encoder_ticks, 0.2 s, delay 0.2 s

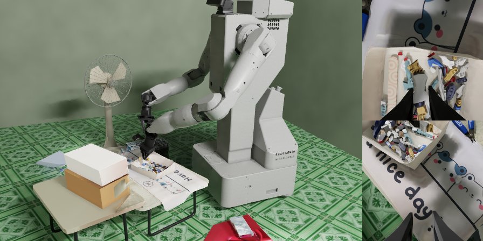R joints -3 -42 24 94 2 -25 55, 497 -214 155, 20 57 -80, 94 -34 -1, 22. L joints 50 26 -92 -75 66 45 -8, 554 -20 76, 20 -26 -95, -77 -64 1, 18. Camera 958 1705 940, -32 -88 -34, -94 34 0
2012,1567,2326,3118,2066,1767,2670,22,2619,2339,1007,1194,2804,2558,1954,18

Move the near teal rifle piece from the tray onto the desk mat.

2012,1567,2326,3118,2066,1767,2670,23,2618,2342,1012,1188,2801,2548,1941,0
